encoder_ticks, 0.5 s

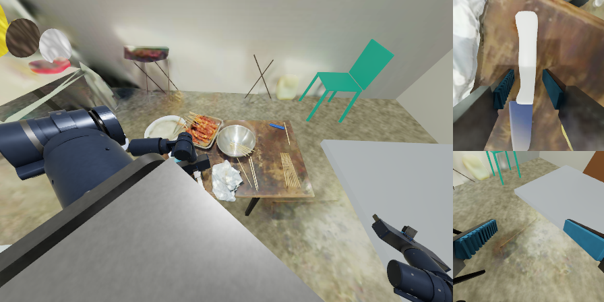R joints 112 -91 72 77 -10 -51 -158, 647 -398 136, 76 2 -65, 2 -100 -1, 92. L joints -73 -58 124 -122 -24 86 75, 287 403 24, -8 -15 -99, -88 47 0, 39. Torso joints 529. Base. Head 41 55. Camera 133 54 809, 42 37 -83, 66 -75 0
3324,1014,2869,2924,1934,1464,245,92,1221,1393,3462,657,1771,3031,2902,39,529,0,0,2048,2515,2679

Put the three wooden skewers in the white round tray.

3324,1014,2869,2924,1934,1464,245,92,1148,1311,3455,582,1779,3197,2632,38,529,0,0,2048,2515,2679
